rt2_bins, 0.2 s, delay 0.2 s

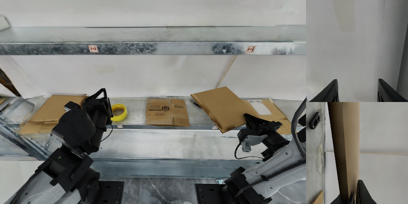R 245 -344 132, 94 34 -3, 3 1 100, 6. L 252 199 233, 100 5 4, -4 -1 100, 43. Camera -94 12 547, 71 3 -70, 3 -100 -1

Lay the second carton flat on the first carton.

0 127 115 124 129 128 123 255 129 135 128 128 128 129 141
